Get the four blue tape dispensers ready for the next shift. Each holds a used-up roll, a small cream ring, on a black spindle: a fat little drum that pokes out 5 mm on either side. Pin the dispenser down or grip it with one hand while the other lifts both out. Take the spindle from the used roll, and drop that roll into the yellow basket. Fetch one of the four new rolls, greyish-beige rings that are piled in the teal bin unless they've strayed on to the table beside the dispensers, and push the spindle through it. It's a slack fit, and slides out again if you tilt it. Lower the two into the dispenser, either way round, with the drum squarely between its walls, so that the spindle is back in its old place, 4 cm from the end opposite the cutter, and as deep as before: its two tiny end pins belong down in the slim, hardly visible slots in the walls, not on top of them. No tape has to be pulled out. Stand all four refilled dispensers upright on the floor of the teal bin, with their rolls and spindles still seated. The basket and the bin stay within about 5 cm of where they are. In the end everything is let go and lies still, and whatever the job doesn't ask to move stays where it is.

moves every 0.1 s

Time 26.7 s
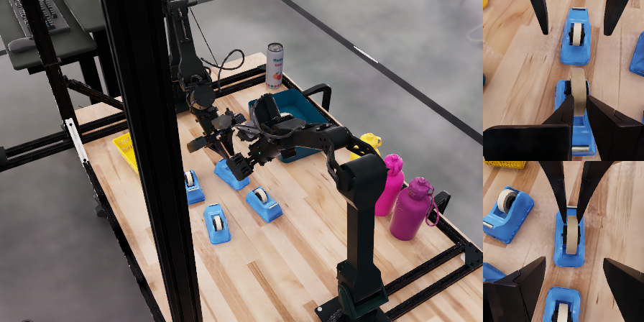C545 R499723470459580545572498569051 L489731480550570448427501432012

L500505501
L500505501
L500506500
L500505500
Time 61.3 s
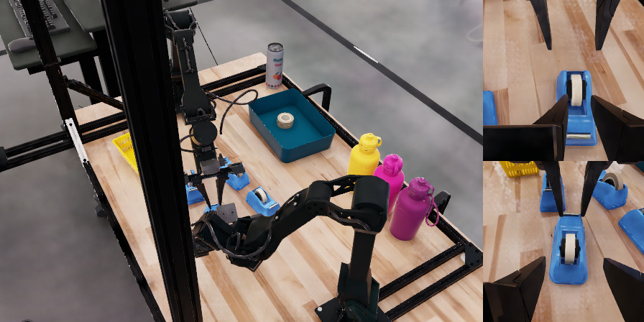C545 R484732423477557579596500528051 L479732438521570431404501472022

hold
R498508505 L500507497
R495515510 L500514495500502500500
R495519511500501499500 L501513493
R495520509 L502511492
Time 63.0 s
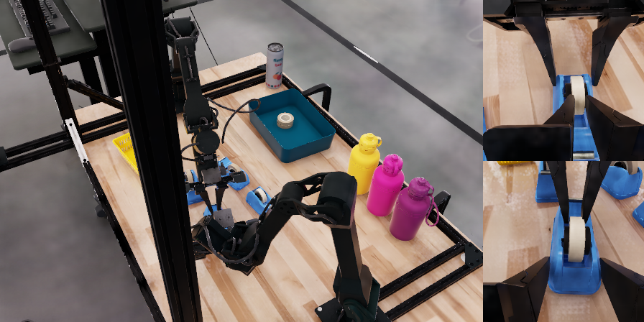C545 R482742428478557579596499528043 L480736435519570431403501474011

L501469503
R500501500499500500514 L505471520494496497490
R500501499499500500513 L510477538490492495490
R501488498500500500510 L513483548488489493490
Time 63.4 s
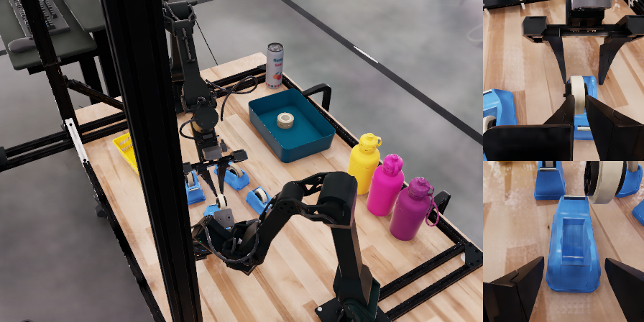C545 R482743428478558579596499528054 L482725442525564428405502469011

R501475495 L512483549487489493490
R507462508500503510479 L512484550487489493490
R513454522500507519479 L512484550487490494490
R519456541499511531487 L513484551487490494490
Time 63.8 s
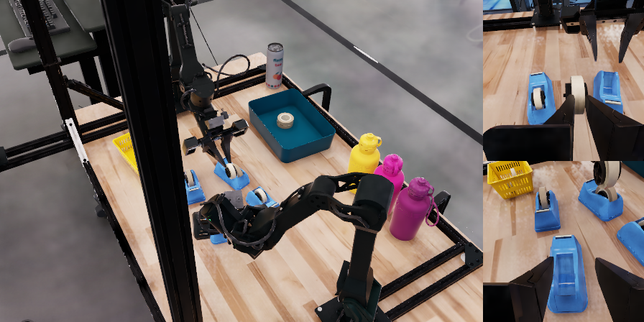C545 R486727433474553581596516521035 L487718464543545422412504453011

R520462551499512539500 L513483551486489493490
R519469557499513545500 L512484550487489493490
R516472557500514546500 L512484548487490493490
R512478555499515547500 L509487538490492495490
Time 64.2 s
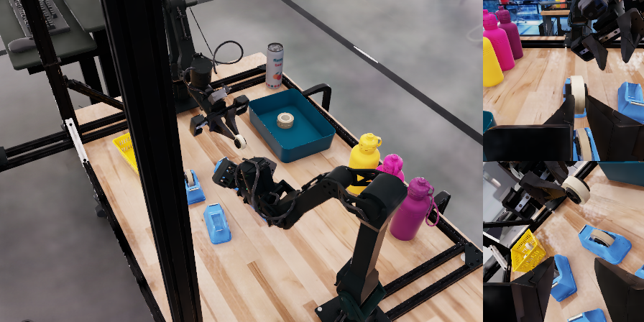C545 R492716453464537586577564505035 L492712482557528423419502441011

R510483554499514547500 L506490528493494496490
R507485549499513544500 L503495514496497498490
R507487546499512541500 L502499505
R504491533499509530500
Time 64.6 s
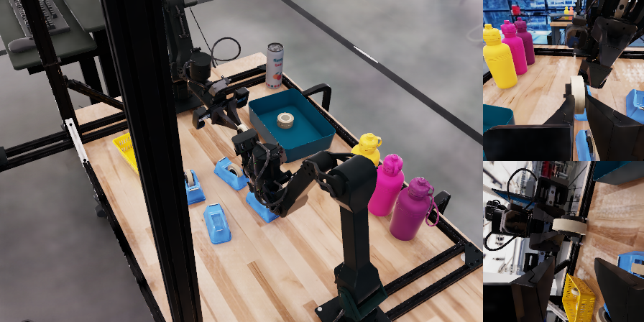C545 R496710475467514593520598493035 L494709489561521424422501437011

R503495522500506520500
R500498510500502508500
R500499503500501503500
hold
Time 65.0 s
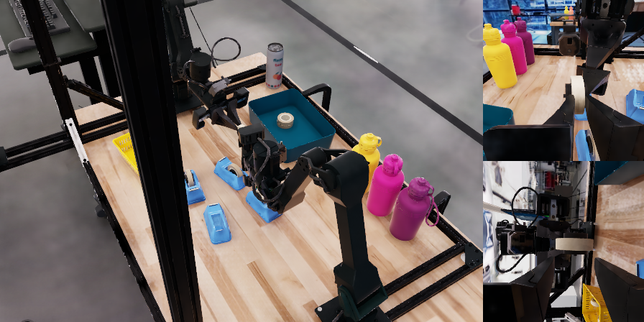C545 R497710479470510595507599492035 L494709489561521424422501437011

hold
hold
hold
R496503506
R493506511
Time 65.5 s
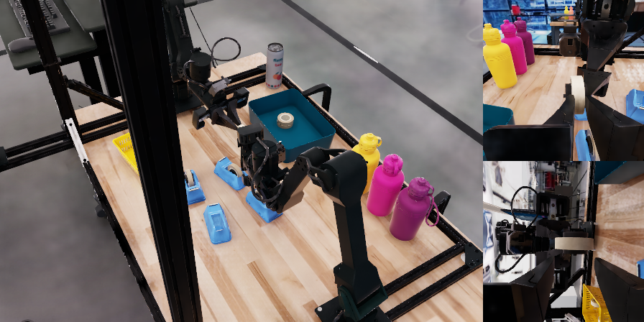C545 R496710480470510595507599492035 L494709489561521424422500437011

R494505515
R496502516
R497500512
R498501507
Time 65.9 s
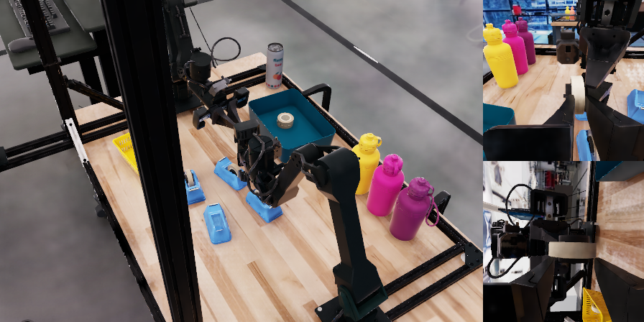C545 R494711485469510595507599492035 L494709489562521424423501437011

R499501502500500500479
R500500501500500500479
R500500501500500500487
R501501500500500500489
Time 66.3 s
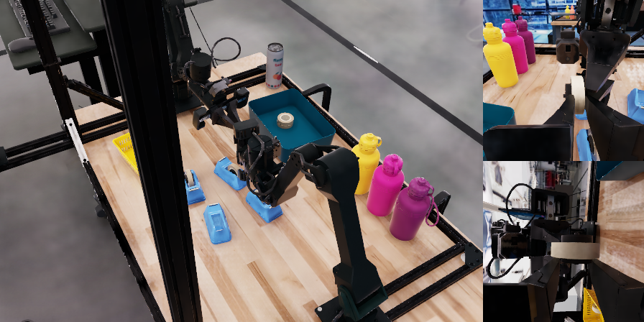C545 R494711485469509595507599492025 L494710489562521425423501437011

R501501500500500500489
R500501500499500500489
hold
hold
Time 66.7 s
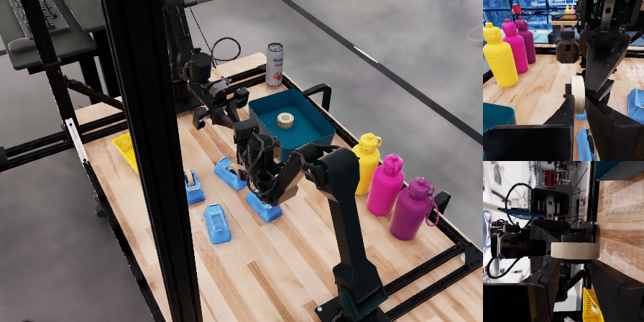C545 R494711485469510595507599492025 L494710489562522425423501437011

hold
hold
L504501503
L508503506
L512503510
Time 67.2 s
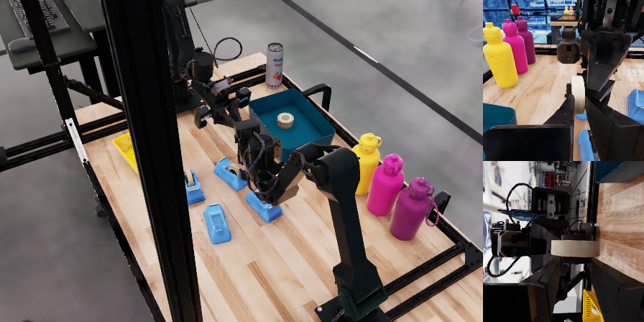C545 R494711485470510595507599492025 L496710490561521424422500437011

L513502512
L501501521
L488500530
R500500500504498493490 L465505525508500505490
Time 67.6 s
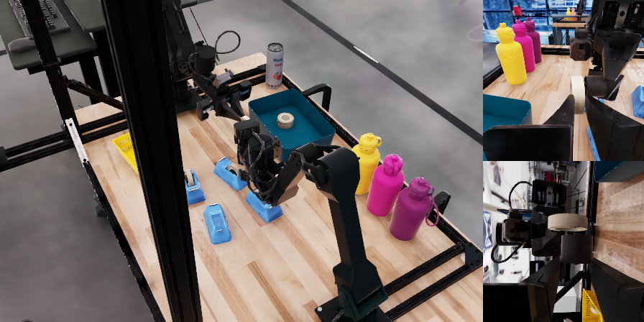C545 R494712485469510595508599492025 L494709498561521424422500437011

R500499500507495486490 L449507516513500510490
R500500500510492478490 L438513505520500517490
R499499500512491474490 L435512497522499519490
R499500499513490472490 L433514493523500519490
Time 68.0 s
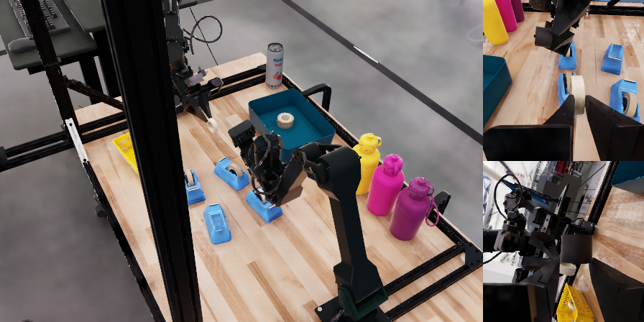C545 R494712485461508592538592508025 L470713500553553434422500438011

R499500499513490471490 L434519494522500518490
R498500499513490471490 L436525494521500517490
R499499500513490472490 L437528493519500516490
R499499500513489472490 L442530494518500514490
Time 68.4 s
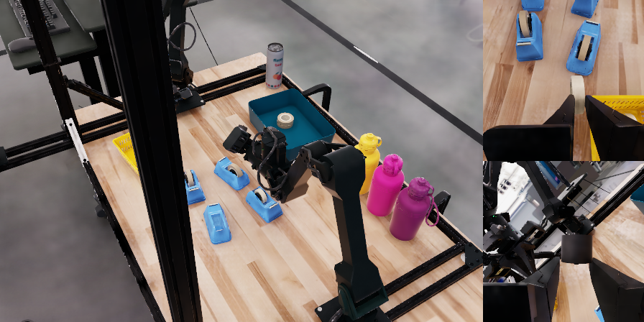C545 R493712485450510586567568530025 L444722497537580453422500438011

R499499500514490472490 L444530494517500513490
R499499500514490472490 L459522496512500509490
R499499499513490471490 L472515498508501506490
R500500500513490471490 L488508500504501503519
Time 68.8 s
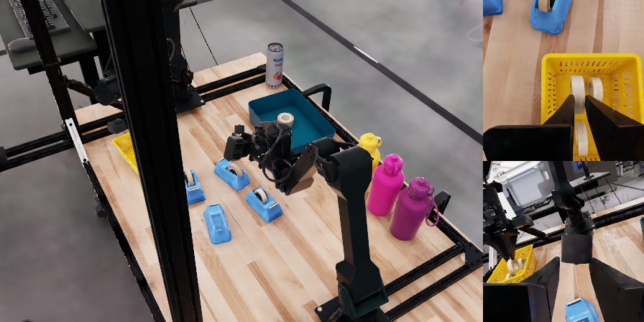C545 R493712485443517580580531551025 L429730496527590465421500438012

R500499500513490472490 L497503500502500501519
R500500500511492477490 L501501501501500500516
R500499500509494482490
R500499500504497491490
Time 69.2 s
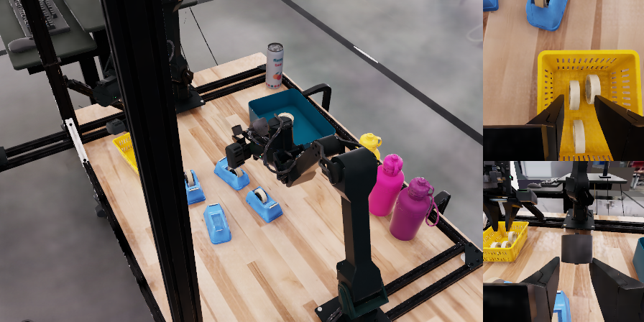C545 R493712485440524576579502562025 L429730495526590466421499438028

R500498500501499497490
hold
hold
hold
hold
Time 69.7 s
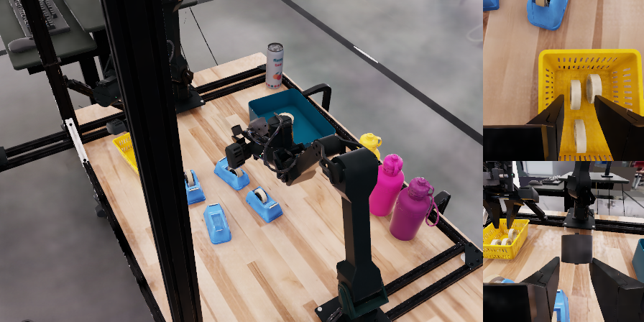C545 R493712485439525576578499563025 L429731496526590466421500438028

L511497503501500500537
L523494507502500501537
L543491513504500503525
L556488518505500504506
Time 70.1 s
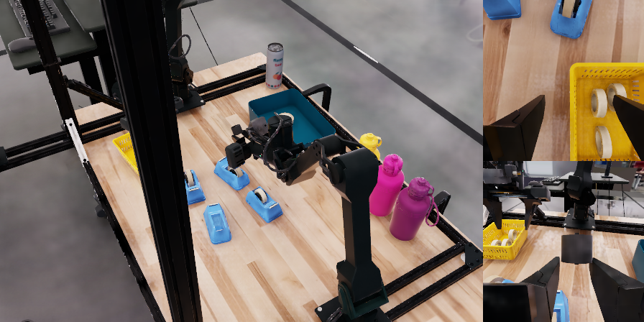C545 R493712485439525576578499563025 L441728499524592470422500438065

L564486520506500504500
L564485521506501504500
L565487523506501504500
L565488524506500504500
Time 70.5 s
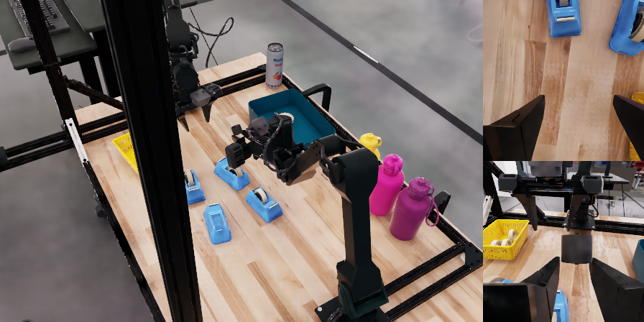C545 R493712485439525576578499563025 L467722508518596479422501438065

L565491526507500504500
L564493526507500505500
L563497529506500505500
L563501531506500504500
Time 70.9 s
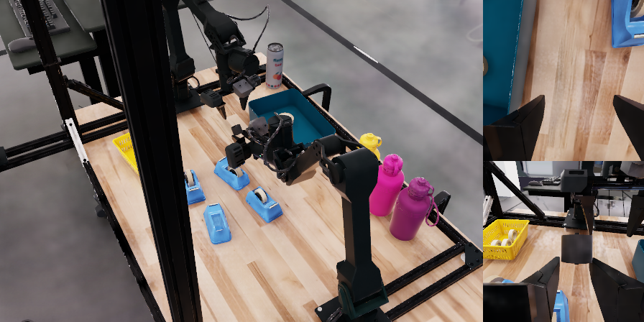C545 R493712485439525576578499563025 L493720519511599488422501438065

L562504533506501504500
L561506534506501504500
L560508535506500504500
L561508534506500504500
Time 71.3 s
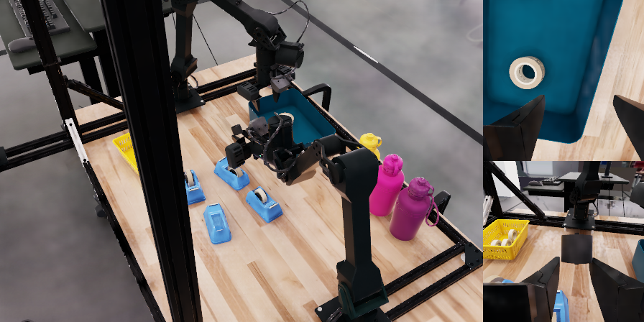C545 R493712485439525576578499563025 L518723531505600496422501438065

L550519529505500504500
L540530523504500503500
L520532511
L508529504
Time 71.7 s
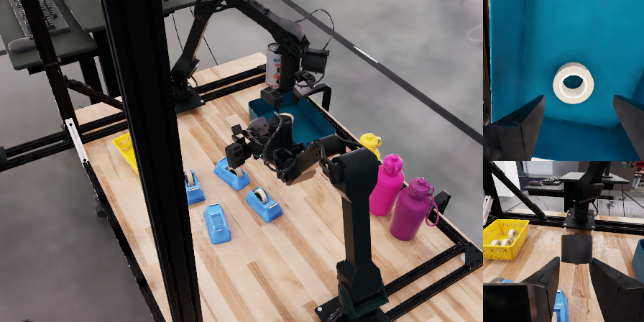C545 R493712485439525576578499563025 L531734539501600500422501438065

L500517500
L500506500
hold
hold
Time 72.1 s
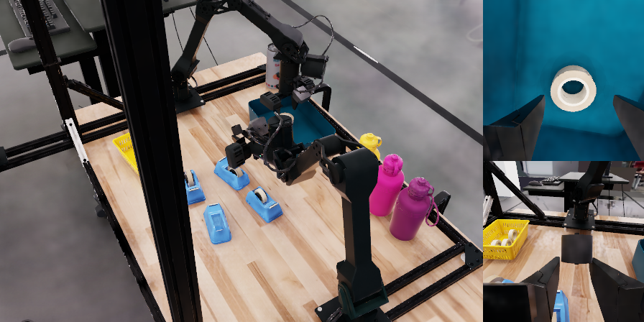C545 R493712485439525576578499563025 L531737539501600500421501438065

hold
hold
L502508502
L502516504
L501519504
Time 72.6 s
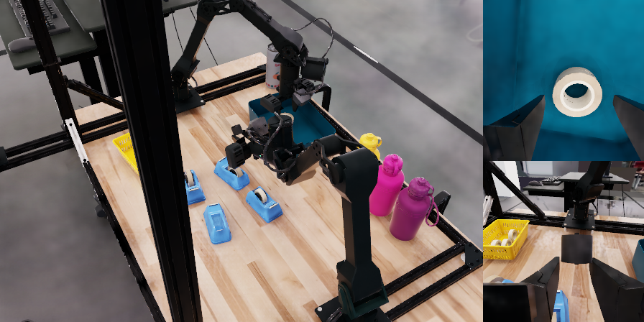C545 R493712485439525576578499563025 L531739539502600500422501438065

L501518501
L500510500500500500473
L499504500500500500473
L500500500500500500482
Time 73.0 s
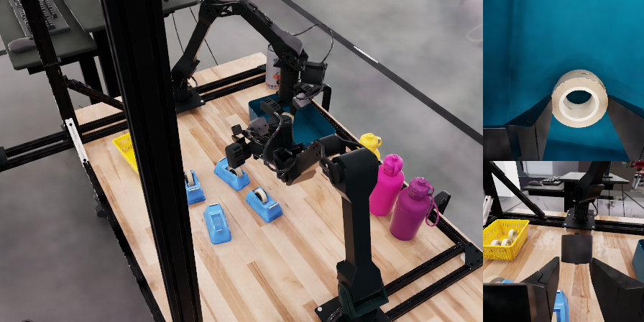C545 R493712485439525576578499563025 L531744540502600500422501438050

L500500500500500500488
L500500500500500500488
L500500500500500500488
L500488500
L500475500
L496455497499500499490
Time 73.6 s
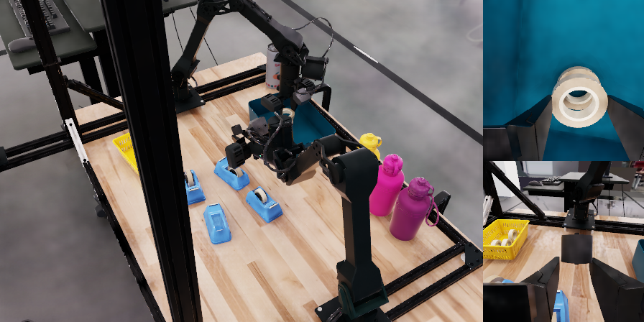C545 R493712485439525576578499563025 L531737540502600500422502438050

L492442493498500498490
L479448476493500494490
L466461460488500491490
L460471450485501489490
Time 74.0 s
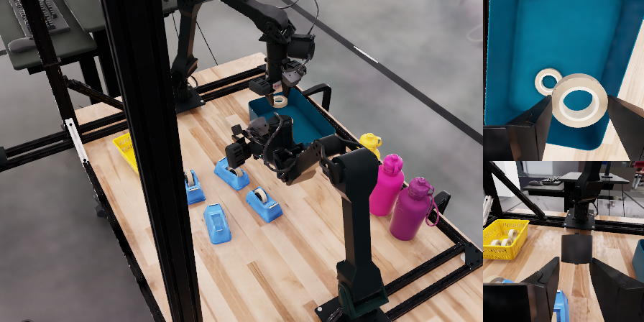C545 R493712485439525576578499563025 L522718529511599489421502438050

L458473450484501489490
L457473450484500489490
L458473449484500488490
L460476451485500489490
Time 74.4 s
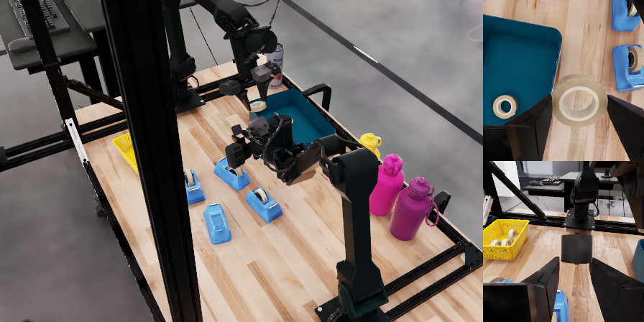C545 R493712485439525576578499563025 L504707508527591467421501439050

L463478454486500490490
L470488460489500493490
L476497464493500495490
L483504472496499497490
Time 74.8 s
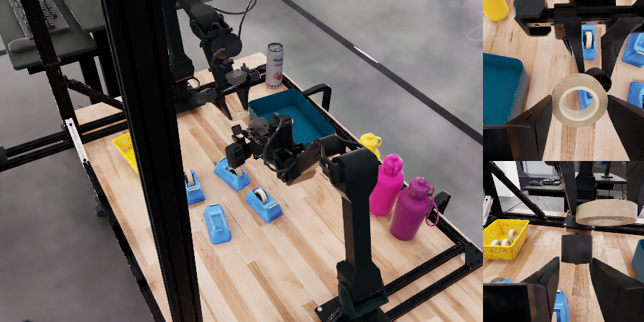C545 R493712485439525576578499563025 L494703494535583456421500439050

L486505477497499498490
L494504488
L499502496
hold
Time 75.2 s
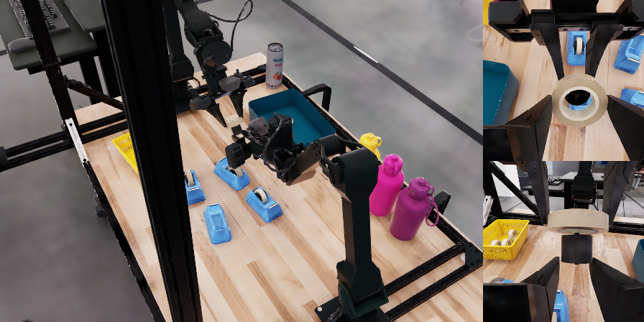C545 R493712485439525576578499563025 L490704488537581454422500438050

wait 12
L500499499
L501499499
L502501498
L502503498
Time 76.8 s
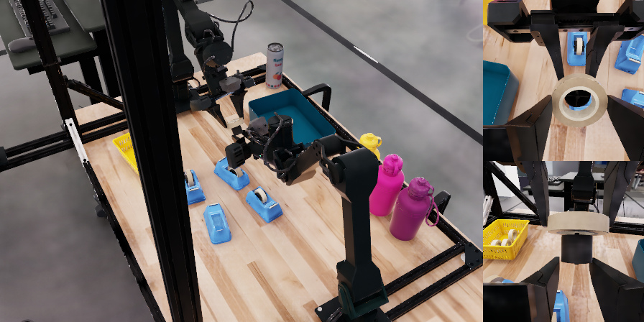C545 R493712485439525576578499563025 L491705488537581454422500438050

L502503497
L501503498
L501503498
L501504498
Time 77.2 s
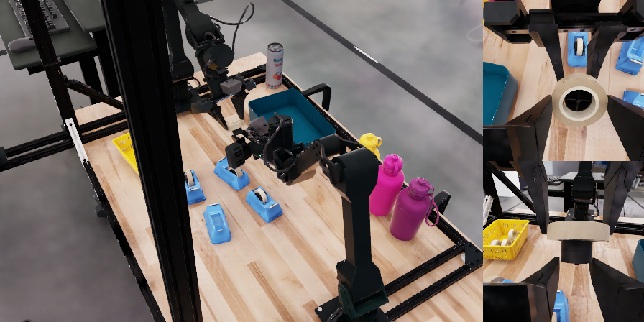C545 R493712485439525576578499563025 L491706487537581454422500438050

L501505497
L501504498
L501504498
L502504498
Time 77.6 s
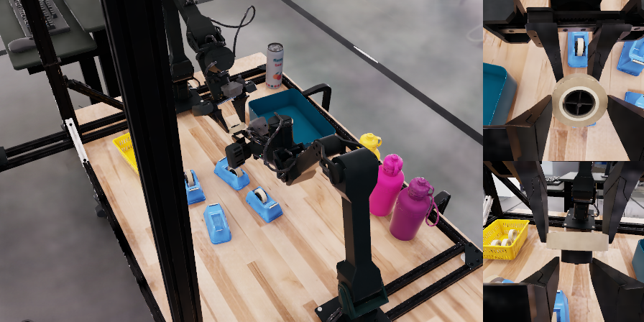C545 R493712485439525576578499563025 L492708486537581454422500438050

L502504497
L501503498
hold
hold
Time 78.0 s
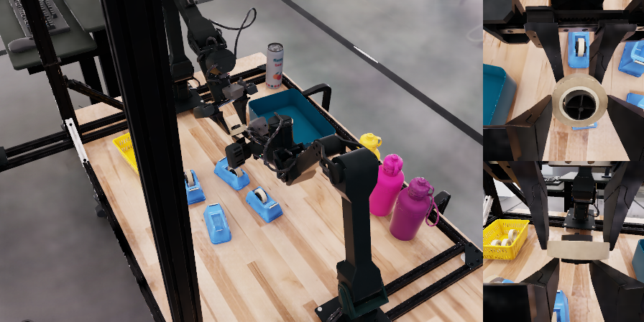C545 R493712485439525576578499563025 L492709486537581454422500438050

hold
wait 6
L500501500500500500516
L500501500500500500516
L500500500500500500513
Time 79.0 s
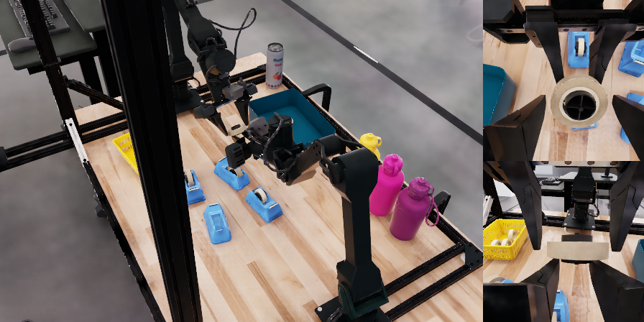C545 R493712485439525576578499563025 L492709486537581454422500438064

hold
hold
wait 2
L498497503
L496494505
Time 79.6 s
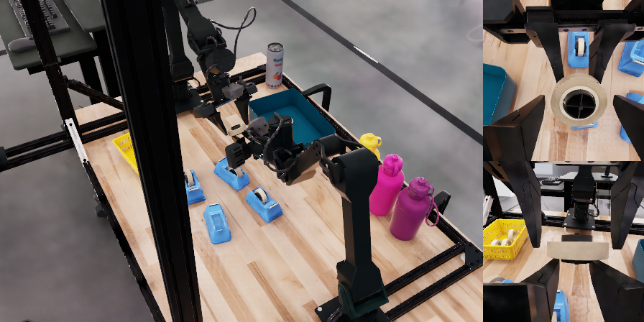C545 R493712485439525576578499563025 L492708486537581454422500438065

L493492509498500498460
L492490513495500495460
R499500500497502508490 L494495514489500490471
R500500501494505515490 L495500513484500487490
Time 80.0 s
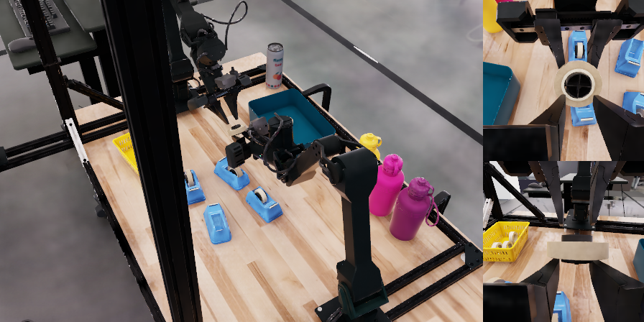C545 R493712485439522576579505561025 L489705491543572446422500438025

R501500500489509525490 L498504510482500485500
R501500500486511530490 L500504508481500485500
R500500500485511533490 L502506506482499485500
R501499500485511533490 L503507504482499485500
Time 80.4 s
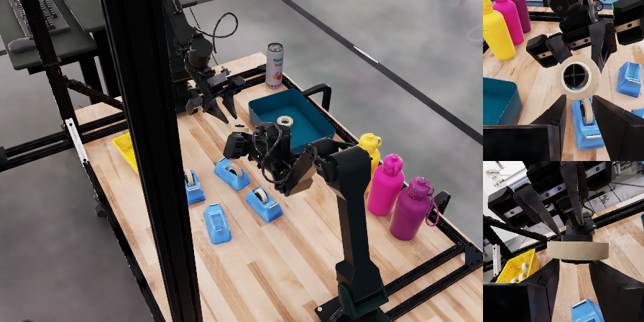C545 R493712485445513582576548543025 L489708494556545430422500438024

R501499500485512533490 L504507502484499486500
R501500501485512534490 L504506501486500488500
R501501501485512534490 L503504500490500492500
R502501500484512533490 L502503501493500494500
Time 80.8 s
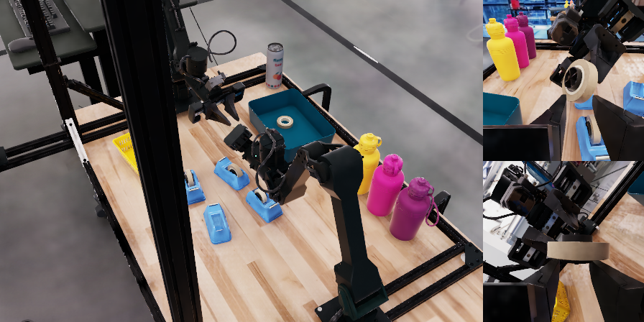C545 R493711485454508589555581521025 L491709494561525425422500437024

R502500500484512533490 L501501500497500497500
R501500500485512533490
R501500501489509527490
R501500501491507520490
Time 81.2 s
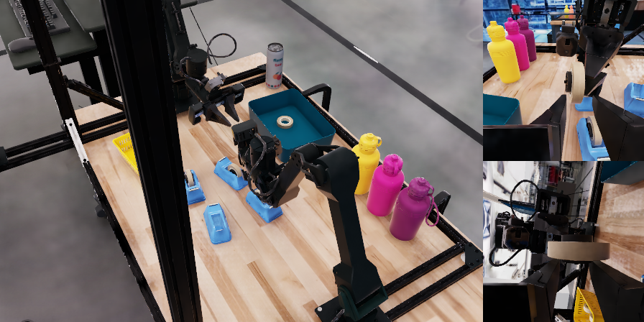C545 R494712485468509594514599495025 L491710494561522424422501437024

R500500500495503510490
R500499500499501503490
hold
hold
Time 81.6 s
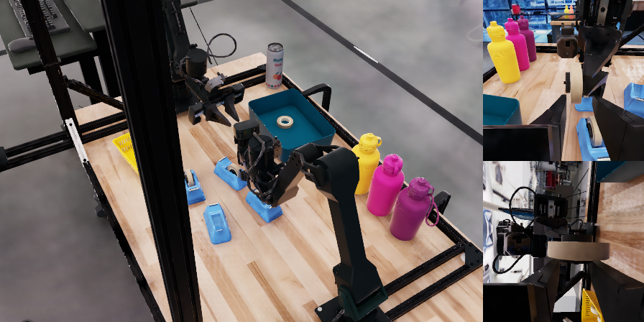C545 R494712485469509595508599493025 L491710494561522424422501437024

hold
hold
L505501495499501501500
L508502490499502501500
L509501488
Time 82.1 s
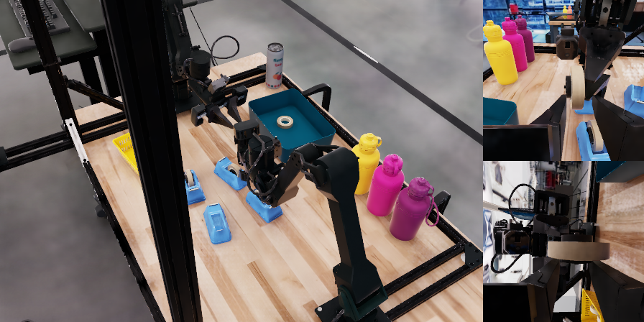C545 R494712485469510595508599493025 L493710492560521423421500438024

L508501489
L505501494500500500481
L502500498500500500481
L500500500500500500490
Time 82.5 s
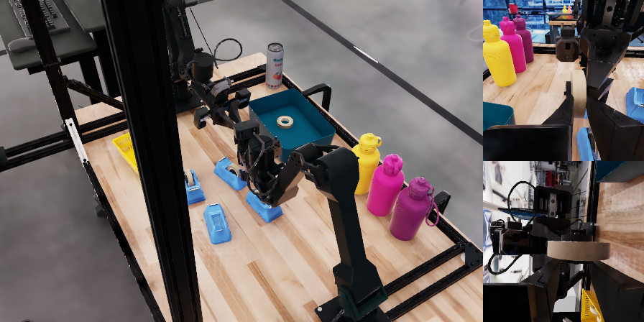C545 R494712485469510595508599493025 L495711490560521423421499438012

L500500500500500500494
L500500500500500500494
L500500500500500500494
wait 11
R499500500500500501515
R500499500500500500515
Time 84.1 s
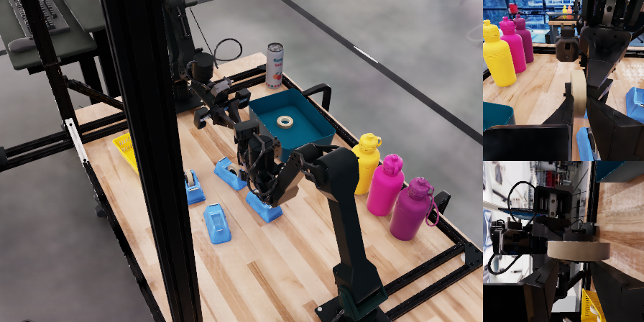C545 R494712485469509595508599493032 L495711489560521423421499438012

R500500500500500500512
hold
hold
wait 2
R502500492
